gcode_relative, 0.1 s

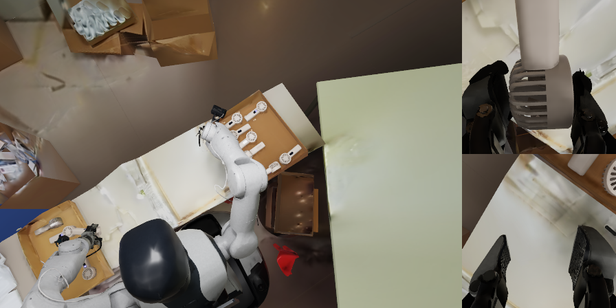R 500 -361 179, 37 -6 -93, -72 -65 -24, 59. L 319 352 167, 31 -3 -95, 86 -42 29, 54. Camera 102 -268 1490, 19 -9 -98, -47 -88 -1

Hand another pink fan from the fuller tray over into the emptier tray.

T1 G91 G1 X1.9 Y-25.0 Z-4.4 A-2.6 B0.6 C-3.7 S60.0
T2 G91 G1 X-10.2 Y26.6 Z-3.6 A1.7 B1.9 C4.2 S13.5
